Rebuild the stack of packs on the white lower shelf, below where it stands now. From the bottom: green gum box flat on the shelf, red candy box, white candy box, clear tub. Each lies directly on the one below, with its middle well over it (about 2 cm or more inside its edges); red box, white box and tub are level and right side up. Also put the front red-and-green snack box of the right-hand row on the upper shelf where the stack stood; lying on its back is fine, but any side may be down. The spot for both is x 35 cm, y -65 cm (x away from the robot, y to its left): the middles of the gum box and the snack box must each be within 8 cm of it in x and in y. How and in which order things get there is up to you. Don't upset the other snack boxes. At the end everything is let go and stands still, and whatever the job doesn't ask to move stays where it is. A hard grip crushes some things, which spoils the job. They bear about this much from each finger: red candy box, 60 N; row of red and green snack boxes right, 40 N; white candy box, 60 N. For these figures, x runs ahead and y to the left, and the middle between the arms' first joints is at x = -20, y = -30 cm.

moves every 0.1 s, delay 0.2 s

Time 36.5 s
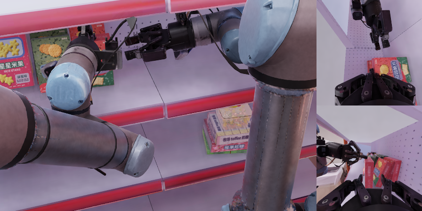C539 R476642481403523493493500600064 L457628475498521598500598479000

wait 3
R494501497500499500500 L501495494
R488502493500498500500 L502490488
R476503490500497500500 L503491468
R466504487500496500500 L503494450
R461503488500497500500 L502501434
R459502490 L501508424
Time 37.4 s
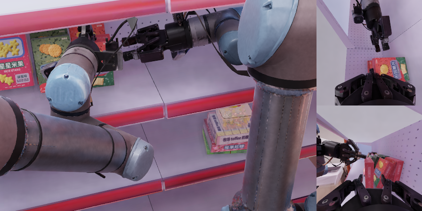C539 R474642480403523492491500600064 L458627472498521598500598479000

R464501493500499501495 L499511431
R470501495500499501495 L498511441
R479501497500500500460 L498509460
R486501498500500500460 L499505476
R492500499500500500460 L499503487
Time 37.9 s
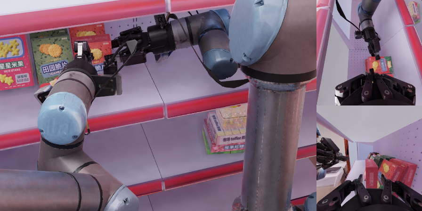C539 R463643477403523490489500599061 L458629451498521598500598479000

R495500500500500500460 L500501494
R497499500500500500460 L500500497
R498499500500500500469
R500497500500500500469
R502495501500500500469
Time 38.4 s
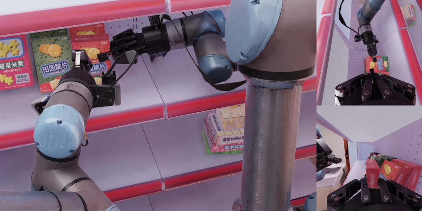C539 R460643476403523490489500599032 L458630447498521598500598479000

R505493501
R507490501
R507491501
R505493501
R504495501
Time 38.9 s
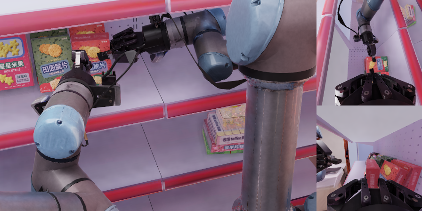C539 R460642477403523489489500599032 L458630447498521598500598479000

R503497500
R502498500
R502498500
hold
hold
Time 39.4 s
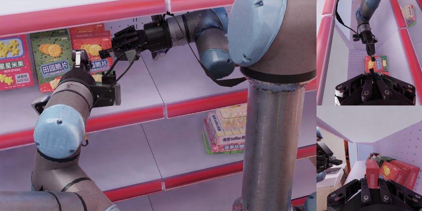C539 R461641477403523489489500599032 L458630447498521598500598479000

hold
hold
hold
hold
R510500501500501500490
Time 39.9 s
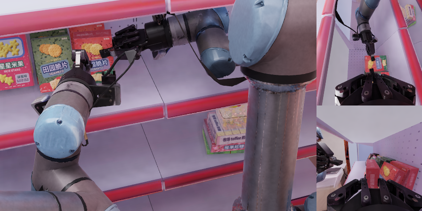C539 R462640477403523490489500599032 L458630447498521598500598479000

R521499503500502500490
R546498506500506500490
R567497508500508500490
R584497512500512500490
R594497514500514500490
R599498517500516500490
R601499519500518500490
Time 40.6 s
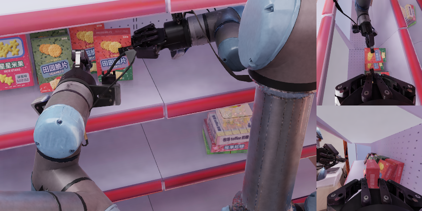C539 R477640479403523496496500600032 L458630447498521598500598479000

R601500520500519500490
R601500522500520500490
R601501523500520500490
R602501523500520500490
R602501524500521500490
